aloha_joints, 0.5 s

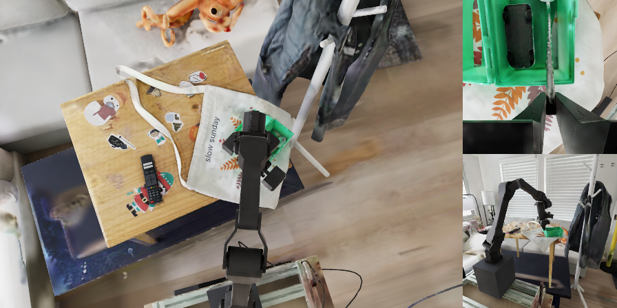R joints -21 114 89 -59 5 38, 370 -154 75, 8 -13 -99, -85 -52 0, 6. Camera 113 -19 1105, 29 -7 -96, -26 -96 0
[-0.358, 1.981, 1.561, -1.034, 0.091, 0.656, 0.07]

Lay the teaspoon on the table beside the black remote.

[-0.322, 1.874, 1.529, -1.034, 0.151, 0.677, 0.01]
